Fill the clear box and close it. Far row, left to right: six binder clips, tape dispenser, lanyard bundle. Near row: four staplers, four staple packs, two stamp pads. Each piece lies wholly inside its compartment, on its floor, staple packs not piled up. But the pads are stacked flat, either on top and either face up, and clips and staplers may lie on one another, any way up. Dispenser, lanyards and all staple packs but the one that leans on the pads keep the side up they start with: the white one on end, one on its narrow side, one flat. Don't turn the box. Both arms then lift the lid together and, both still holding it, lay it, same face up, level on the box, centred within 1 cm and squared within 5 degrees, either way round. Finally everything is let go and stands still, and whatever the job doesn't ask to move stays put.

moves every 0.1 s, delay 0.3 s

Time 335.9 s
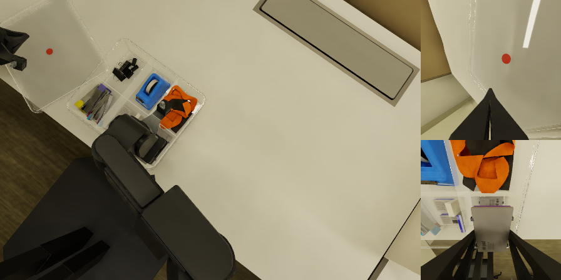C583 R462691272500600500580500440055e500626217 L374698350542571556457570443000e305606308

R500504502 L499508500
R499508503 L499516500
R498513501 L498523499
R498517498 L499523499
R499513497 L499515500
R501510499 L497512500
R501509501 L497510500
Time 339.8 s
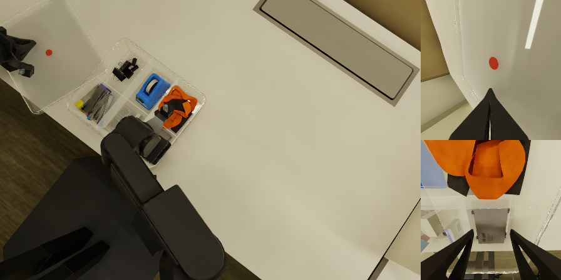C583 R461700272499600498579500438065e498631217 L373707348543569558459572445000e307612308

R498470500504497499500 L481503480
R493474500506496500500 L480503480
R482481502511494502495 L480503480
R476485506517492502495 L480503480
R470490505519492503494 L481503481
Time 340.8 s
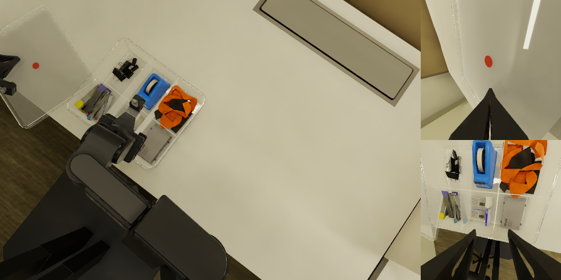C583 R448682279496594534586521453055e498635213 L362707335544569558458573445000e299608303

R464495502517492504494 L482472491508505491506
R465495502517492504500e482531482 L474484483509510489500
R463495502517491504495e482529481 L464495480509510491506
R465497501517493504500 L459498485509509493506
R468496502517493503495 L459495489510508493508
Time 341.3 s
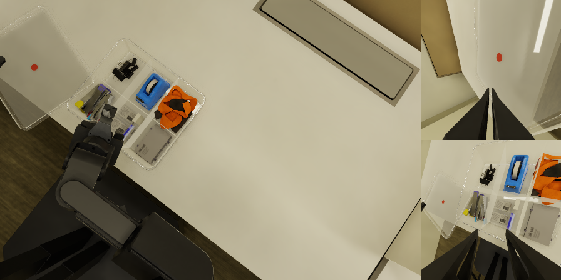C583 R436682282489581558589534470048e492648206 L359696330557556560464583457005e294605300

R469496502515492503500 L459494490511508493506
R479499500509495502500 L470497495508505497500
R480503501509496502500 L472502495508505496506e496514492
R475504504514495502500 L477497488510509489506e498526490
R481509500507497502500 L480505493507504495500
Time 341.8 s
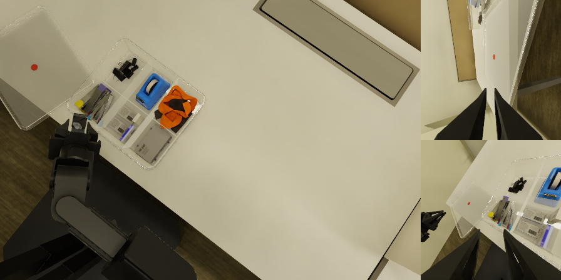C583 R421679285477559578590544494041e485659198 L343695319576536554473593476014e291609297

R478513497506499506494 L488515504508500494507
R471508500511499510494 L492519506510500487507
R466518494506501514500 L497537500510501488510
R472519495504504515500e466524478 L504537498510502488507e505564455
R477518495502505517500e466522477 L502516507508499492500e495533467
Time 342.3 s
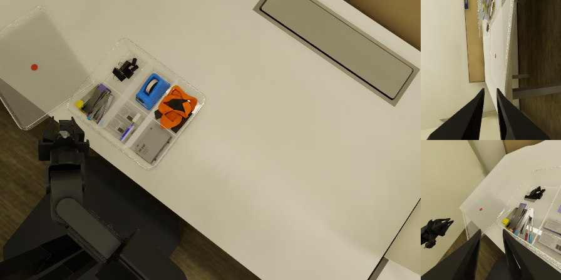C583 R410679287470538588586550509037e479665193 L333697314584516551487599490023e292622292

R479520494499506519500 L492499517506494496500
R480520494498506518500 L491491517505496500500
R481518495499507518500 L496490515504497500500
R479518494499506519500 L498491512503498500500
R479520493498506518500 L498490512503499499500e492495497
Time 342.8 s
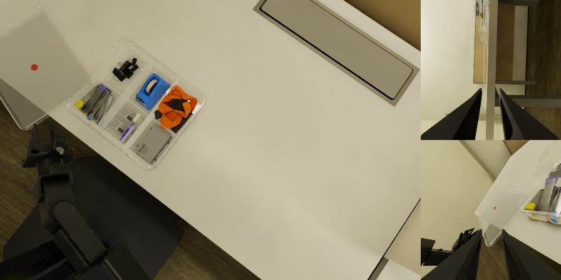C583 R396685284467520592569572509035e463675183 L334711310587502549500600496031e295644279

R480519493498506517500 L499490511503500499500e490494495
R479516493498506518500 L494492512503496499500
R480516492498506519500 L498497504
R481517490499506518500 L500499502
R486524492498506517500 L500499502
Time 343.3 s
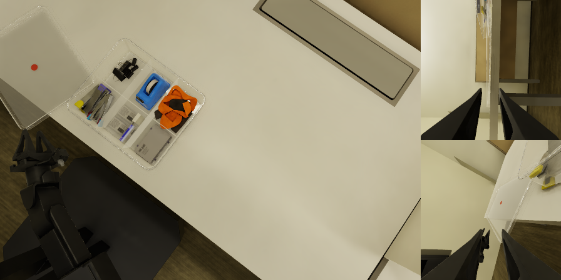C583 R384691281473508596540592503035e447681175 L334709313586500550501600499031e293643278

R490528495497505516500 L500499502e492499492
R496523498497504509500 Le491499490
R500520501498503506500 L496500501
R501515502499502506500 L502502498
R501516503498502504500 L503502497
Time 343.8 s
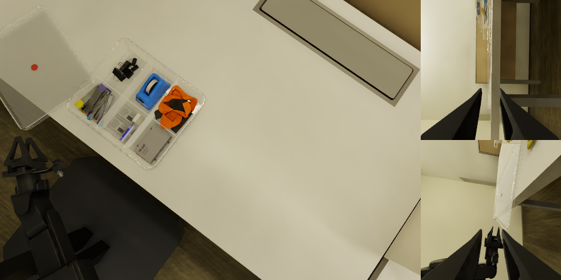C583 R377699278480501598513599501035e436682172 L333708314586500550500600500031e292642277

R502512503499502504500 L503501498
R502511503499502504500 L503501498
R502510503499501504500 L502501497e493501489
R502510503499501504500 L501501498e492501489
R504509504499502503500 L497499502
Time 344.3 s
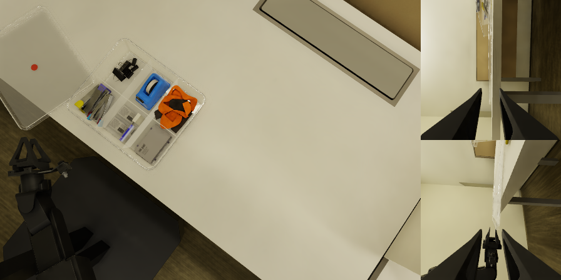C583 R377704278483499599505600501035e433682174 L333708314586500551500600500031e291642276

R503506504
R503502504
R504499503
R504499503
R504499503
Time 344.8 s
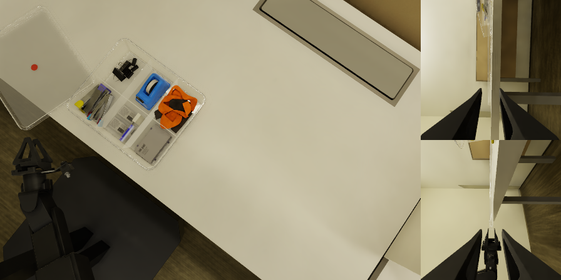C583 R376707278484500599501600500035e431682175 L333708314586500551501600499031e289643274

R504499503
R503499502
R502499501
R502499501
hold
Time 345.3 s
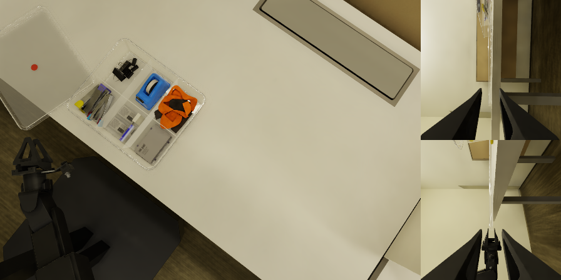C583 R376707279484500599500600500035e431682175 L333708314586499551501600500031e289643274

R501499501
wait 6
L506500505
L511501511500499501500
L516500516501498500496
L520498519
L517499515501500499494e504503502
L514500511e502503499
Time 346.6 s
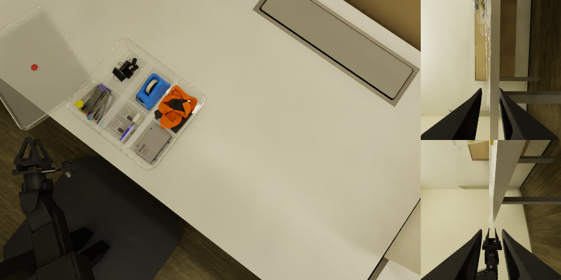C583 R377707279485500599500600500035e431682175 L335709316585501553500600499031e290643274

L510497512501497498494
L510500507
L509499504500500499495
L508498503
L506498501
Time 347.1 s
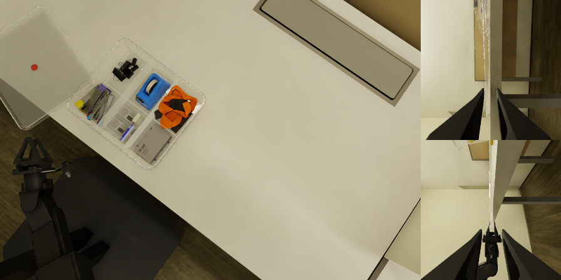C583 R377707279485500599500600500035e431682175 L340709321585502553499600499020e291643276

L506498502
L506499501
L506498501
L505499501
L503500500
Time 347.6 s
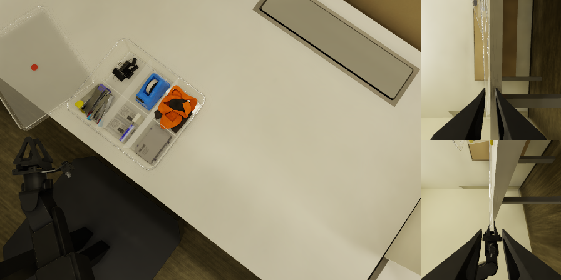C583 R377707279485500599500600500035e431682175 L341709322584501554499600500018e292643276

L502500500
hold
hold
L500500500500500500495
L500500500500500500495
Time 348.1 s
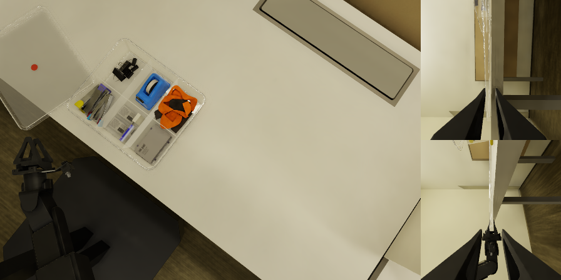C583 R377707279485500599500600500035e431682175 L342708323584500553500600500018e292643276

hold
hold
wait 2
L500500500500500500488
L500500500500500500488
L500501500500501500495
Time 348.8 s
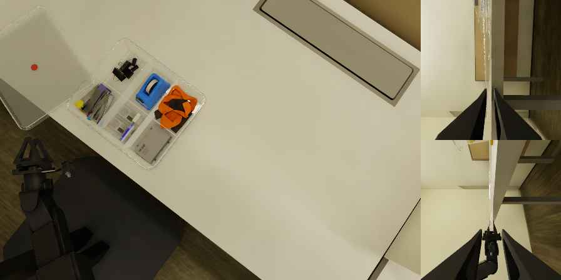C583 R377707279485500599500600500035e431682175 L342708323585500553500600500013e292643276

L500501499500500500495
L499501500500499500495
L501501495500497500495
L502501491500494500495
L504501485499494500495
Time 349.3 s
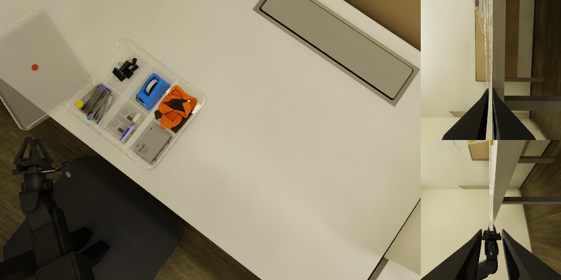C583 R377707279485500599500600500035e431682175 L342708323585500553500600500006e292644276

L503502482498494500495
L502501482498494500495e490500486
L502501483499493500495e489501484
L497502489498494500495
L501501491499496499495
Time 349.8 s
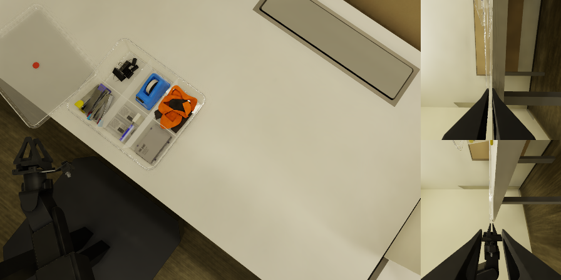C583 R377707279485500599500600500035e431682175 L345708319577499563500600501006e291644275

L501502491499495500495
L502502488499495500495
L503502489499496500495
L502502489499495500495
L502502489499495500495e494504484
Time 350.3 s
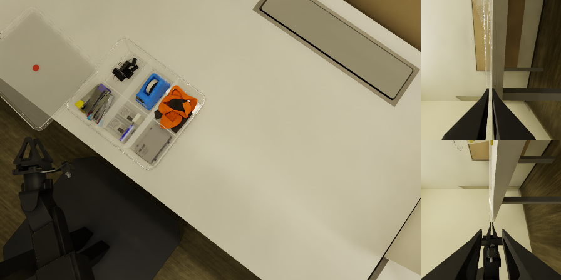C583 R377707279485500599500600500035e431682175 L346708316571499571500600501006e289644271

L501502491498497500495e494503486
L499502494
L498501497
L498502496
L498502496
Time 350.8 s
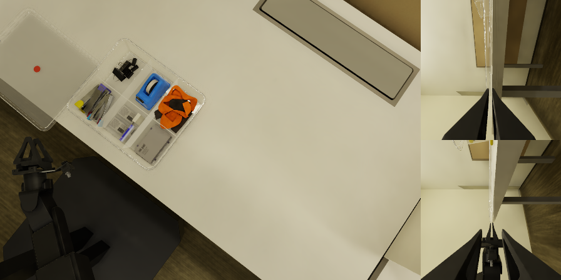C583 R377707279485500599500600500035e431682175 L347708313565499576500600501006e287645266

L497502496
L498502496
L498501497
L499501498
hold
hold
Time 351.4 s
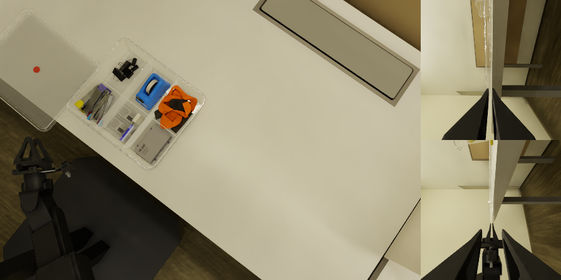C583 R377707279485500599500600500035e431682176 L347708313565500576500600500006e287645266

hold
R500501507501501500494
R500501512500502500494
R500503514
R501501512500502500495
R503504509499502500494
R503505509e503499512
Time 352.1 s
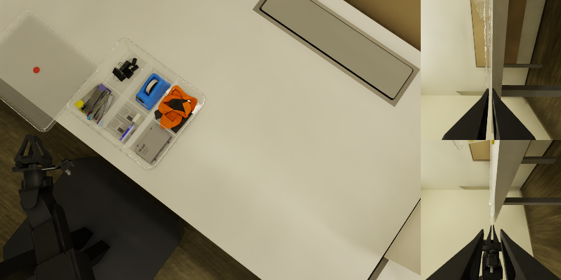C583 R376706282486499599500600501029e431682178 L347708313565500576500600500006e287645266

R503503507e505499512
R501501507
R500504504
R500505502
R499503502500500500494
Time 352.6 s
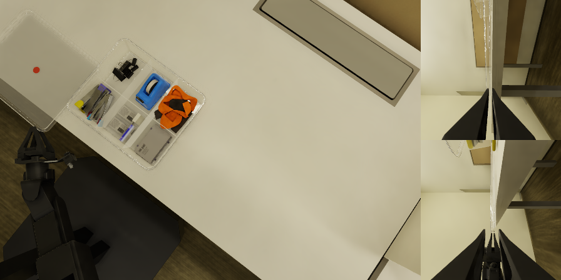C583 R379706286489499599500600501023e431681182 L347708313565500576500600500006e287645266

R498501501500500500494
R497503500
R497501500
R497501500
R498501500
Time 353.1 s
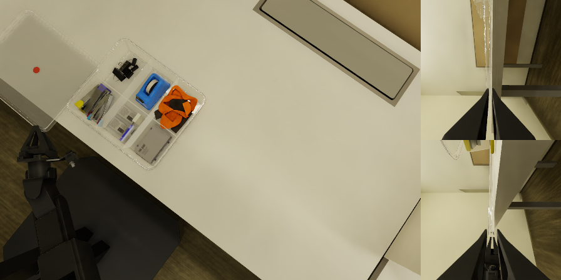C583 R380707287489499599500600501017e432681184 L347708313565500576500600500006e287645266

R498501500
hold
hold
hold
hold
R499500500500500500494
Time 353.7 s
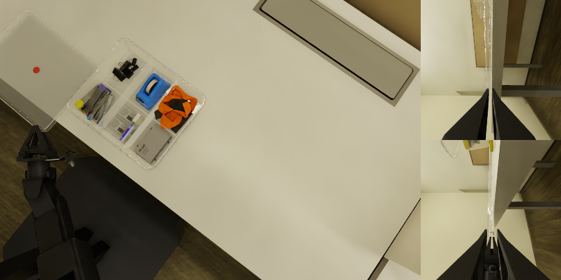C583 R380707287489499599500600501017e431681184 L347708313565500576500600500006e287645266

R500501500500500500494
R500500499
R500501500
R500500500
hold
R500500500500500500488
R500500500500500500488
R500500500500500500495
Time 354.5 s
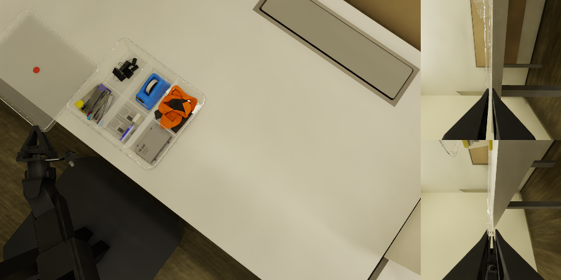C583 R379708287489500599500600500011e431681184 L347708313565500576500600500006e287645266

R500500500500500500495
R500500500500500500495
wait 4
R500493500 L499494501
R499487501 L499487501
R499475500 L499475500
R500465499 L502466500
R502457498502500502495 L505459500502503497495
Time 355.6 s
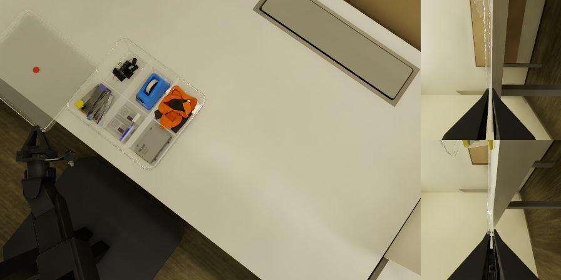C583 R379707288488501599501600499006e431681184 L346707313563501577499600499006e285643266

R501455498502500502495 L506457499501503497495
R502457497503501502495 L506459498501502497495
R502459497503501503495 L505460499501502497495
R502473496502501502495 L506475498500502497495
R502486496502501502495 L506487498501503498495
